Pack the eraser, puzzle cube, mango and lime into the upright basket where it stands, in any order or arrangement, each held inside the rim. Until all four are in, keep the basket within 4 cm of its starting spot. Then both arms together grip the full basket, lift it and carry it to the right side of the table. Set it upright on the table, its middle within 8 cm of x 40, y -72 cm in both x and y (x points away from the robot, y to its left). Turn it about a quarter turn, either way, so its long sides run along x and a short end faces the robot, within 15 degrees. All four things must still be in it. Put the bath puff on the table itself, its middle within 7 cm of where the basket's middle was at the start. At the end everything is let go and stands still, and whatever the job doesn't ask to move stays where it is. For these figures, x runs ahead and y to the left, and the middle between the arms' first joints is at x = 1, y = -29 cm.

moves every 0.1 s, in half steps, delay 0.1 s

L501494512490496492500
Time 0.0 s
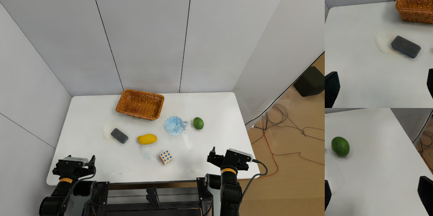C557 R568692317526549583597489477100 L405689308500550587600500499100

L503490524481490481500
L508484548467480468500
L513478569460474460500
L520488593454466460500
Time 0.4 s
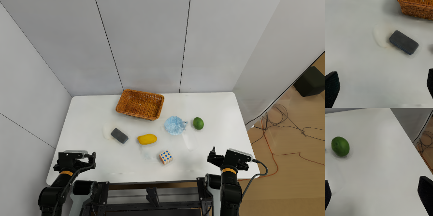C557 R568692317526549583597489477100 L406688315501567574599486510100

L527496609452460460500
L538518622453452468500
L540534628453450476500
L552562627455448482500
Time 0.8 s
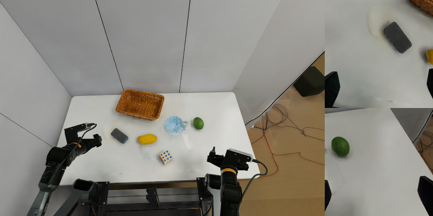C557 R568692317526549583597489477100 L411692331500585553590477536100

L556580623457448488500
L561602611462450496500
L562616599464452502500
L558620581470456507500
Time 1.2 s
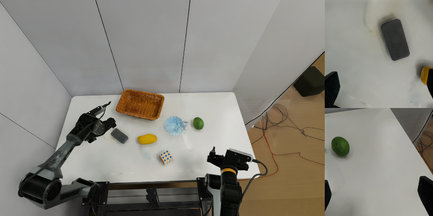C557 R568692317526549583597489477100 L420709348491596526576489565100

L555622567473458511500
L544602546481468511500
L533582534488474509500
L517546521496486506500
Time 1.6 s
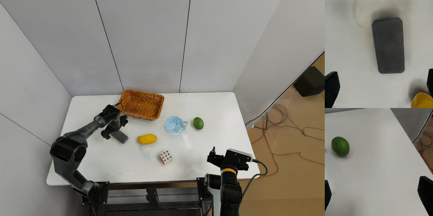C557 R568692317526549583597489477100 L428727356482598509562504579100

L509520514502492502500
L504504510
L504500508
L504500506
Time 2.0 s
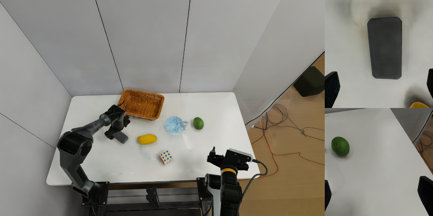C557 R568692317526549583597489477100 L429730357481598508559505581100

L502498506
L502500506
L502500504
hold
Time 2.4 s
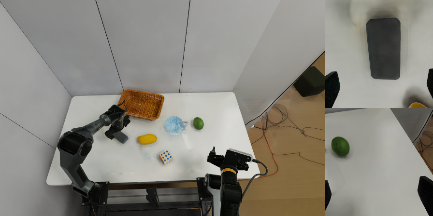C557 R568692317526549583597489477100 L429730357480598509559504581100

hold
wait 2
L498514502498500500487
L496528504498498500487
L490552508500496500493
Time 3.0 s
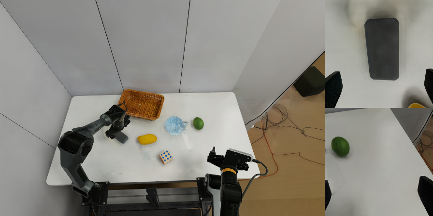C557 R568692317526549583597489477100 L429732358481598509559504581087

L484568507
L480580503500494502500
L476582499
L478568497
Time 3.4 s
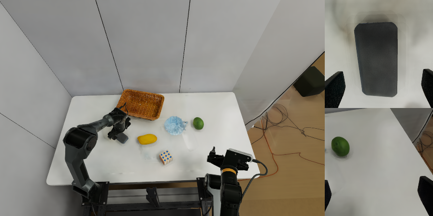C557 R568692317526549583597489477100 L428744360480598509558504581087

L480554495
L486532495
L488516493
L490508494
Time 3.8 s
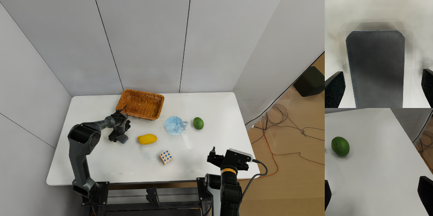C557 R568692317526549583597489477100 L427749360480597510558504582087

L490504492
L490504492
L490504490
L490504492
L494502494
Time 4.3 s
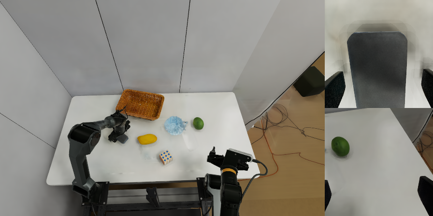C557 R568692317526549583597489477100 L426749359480597509557505582087

hold
hold
hold
L500500500500500500460
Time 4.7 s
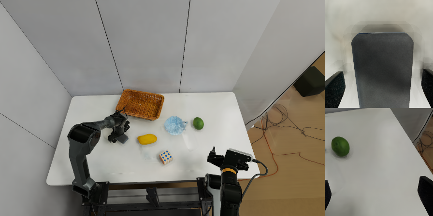C557 R568692317526549583597489477100 L425749359479597508557505582080

L500500500500500500460
L500500500500500500460
L500500500500500500460
L500500502500500500460
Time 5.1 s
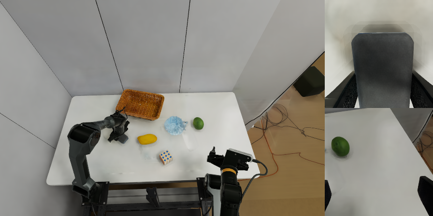C557 R568692317526549583597489477100 L425749359479597508557505582054

L500500502500500500460
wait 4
L502470502
L502440504500502500490
L503396516502510500490
L507364524502516500490
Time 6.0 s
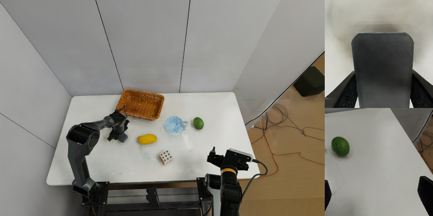C557 R568692317526549583597489477100 L426740361479597511559504581054

L516368553504538504490
L521384577506554508490
L529410611507578512490
L532430636507594518490
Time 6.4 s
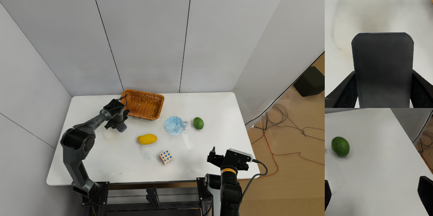C557 R568692317526549583597489477100 L428723374481596520576501566054

L535450648509604520490
L537458652509608522490
L534474642511600519490
L530486634511594517490
